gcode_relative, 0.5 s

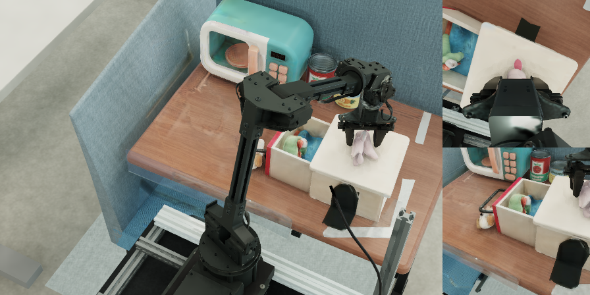R 313 -101 120, 0 0 -100, 46 -89 0, 43. Camera -566 -321 1089, 57 34 -75, 50 -86 -1

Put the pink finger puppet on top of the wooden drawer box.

G91 G1 X1.8 Y-1.3 Z37.0 A-0.4 B-0.5 C0.0 S56.0
